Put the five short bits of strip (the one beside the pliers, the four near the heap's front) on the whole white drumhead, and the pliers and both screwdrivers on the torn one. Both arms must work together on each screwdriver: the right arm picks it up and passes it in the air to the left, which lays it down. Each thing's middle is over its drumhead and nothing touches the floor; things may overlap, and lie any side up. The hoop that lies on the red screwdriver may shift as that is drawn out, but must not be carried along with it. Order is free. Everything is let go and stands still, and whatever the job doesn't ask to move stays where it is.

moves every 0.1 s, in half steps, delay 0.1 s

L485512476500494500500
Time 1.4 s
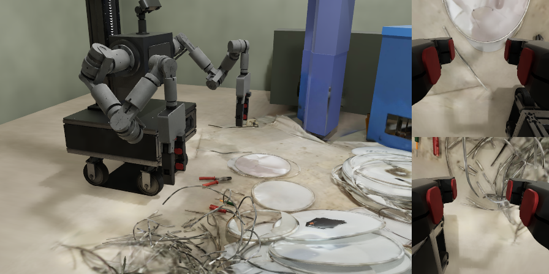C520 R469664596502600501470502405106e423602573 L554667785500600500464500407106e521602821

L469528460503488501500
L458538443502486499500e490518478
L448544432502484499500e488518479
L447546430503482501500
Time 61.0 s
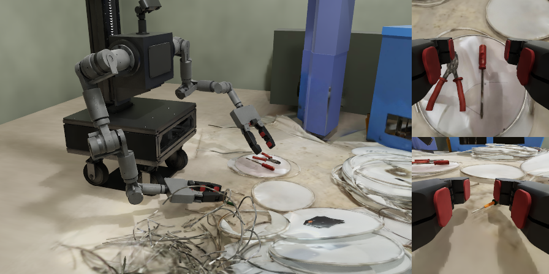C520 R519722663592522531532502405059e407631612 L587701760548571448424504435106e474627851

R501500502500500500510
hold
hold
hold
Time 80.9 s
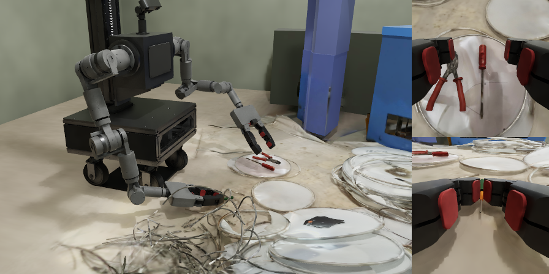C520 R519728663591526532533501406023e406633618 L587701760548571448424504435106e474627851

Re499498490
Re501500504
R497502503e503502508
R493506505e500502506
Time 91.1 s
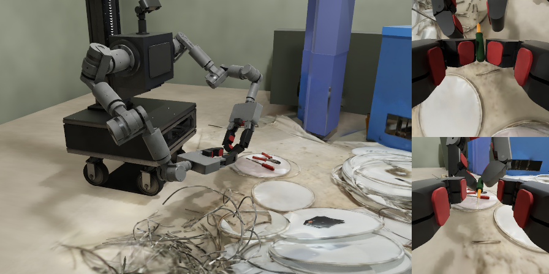C520 R527675679564513576577501436064e436598582 L533680688467575443440529574002e525595805

R494500494500500500505 L544486540
R497500497500500500508 L551494560501482502498
L548508574500466506498
R516522509497506503500 L540530588501452510498
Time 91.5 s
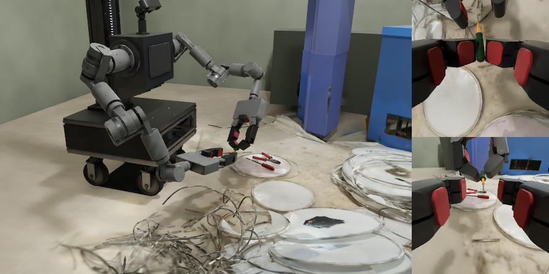C520 R526676679564513576577501436062e435599581 L542678699472574439431528566002e523597817

R531546516492512507507e489520510 L534542590502442512498
R536564519491516512509e488526515 L533544592501440510498
R535570521491518512500 L531544593501442510498
R528576520493516515500 L531544593501442510498
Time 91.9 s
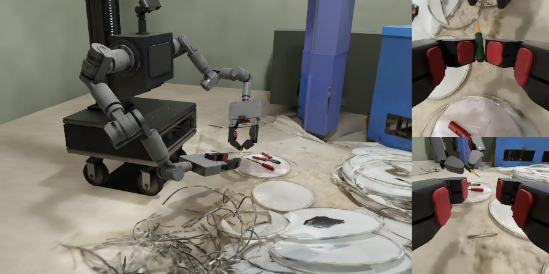C520 R534691682571524566568502426066e434604585 L551687720497573432405519524002e508609846

R519580517495516517511 L530544591501440510498e404536581
R511582513498516518500 L530544591502440512498e401538561
R504584511499514520500 L530546591502442512498
R501574508499510515505 L528544590501442510498
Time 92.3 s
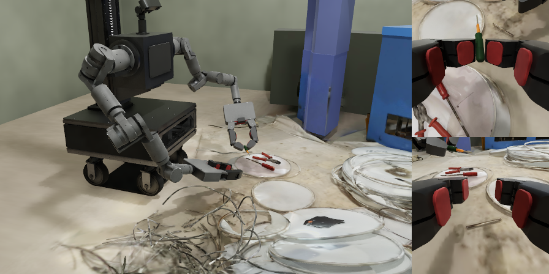C520 R536706684574534558559508420063e433610592 L557695737518574435402511486002e490616858

R500566506500508511509 L529544592501442510498
R502558506499508509500 L529544587501442510498
R501552504498506507500 L531546587501442510498
R501546502499504504507 L520548563501460508498
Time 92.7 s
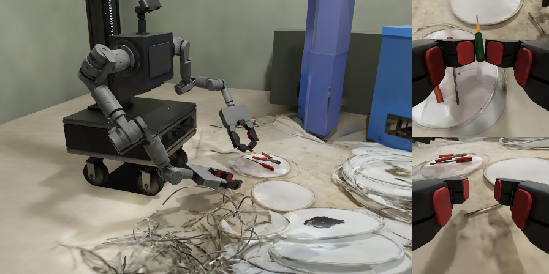C520 R538719685575539553554511416069e432615601 L564704756538577448417504445002e471624857

R501544502499504503508 L512546538501476504498
R499524504 L507546519501486502498
R498504505 L503546508501494502498
R501498502500500500508 L501546504
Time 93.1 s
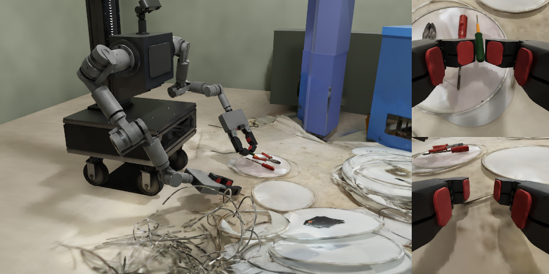C520 R537725685575541552552511416076e431618607 L566714761542578454424502435002e463628852

L502546499
L502544499
R500500500500500500506 L500542500
R500500500500500500510 L499522498500500500540
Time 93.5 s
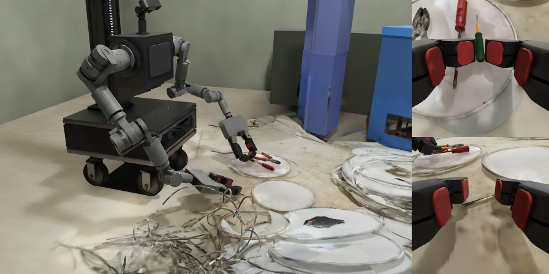C520 R537725685575541552552511416076e431618606 L566724762542578454424503435002e462629850

L501504497500500500540
L502500499500500500525
R500500500500500500508
R500500500500500500506
